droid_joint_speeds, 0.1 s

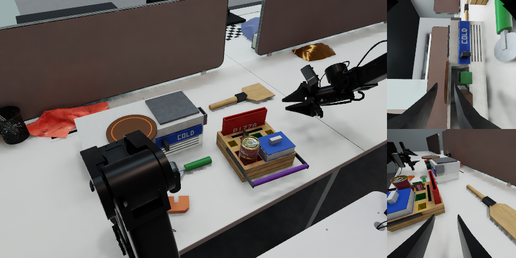R joints -19 109 60 -9 -71 -58, 407 -260 105, 44 86 -28, 89 -45 0, 43. L joints 5 105 20 88 36 91, 390 236 123, 85 -53 0, 0 1 -100, 31. Camera -113 349 631, 68 -35 -65, -45 -89 0

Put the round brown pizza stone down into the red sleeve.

[0.00, 0.00, 0.00, 0.00, 0.00, 0.00, 0.50, -0.02, 0.11, 0.23, -0.13, -0.01, 0.00, 0.66]
